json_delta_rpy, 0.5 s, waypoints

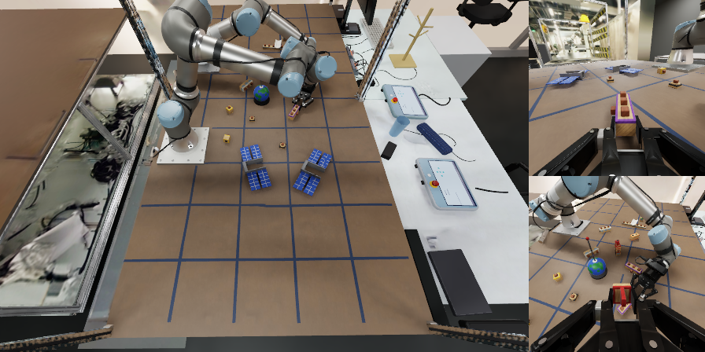R 587 -205 279, -20 69 -69, 96 27 -1, 31. L 626 -116 24, -49 -83 -27, -86 51 -1, 32. Camera 434 -1131 991, -1 49 -87, 100 -1 -1

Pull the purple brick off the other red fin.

{"right": {"position": {"x": -0.1, "y": 0.7, "z": 0.1}, "rotation": {"roll": 0.2, "pitch": 0.6, "yaw": -0.2}, "grip": 0.00}, "left": {"position": {"x": -0.6, "y": -0.5, "z": -0.2}, "rotation": {"roll": 1.0, "pitch": 0.1, "yaw": 0.1}, "grip": 0.63}}
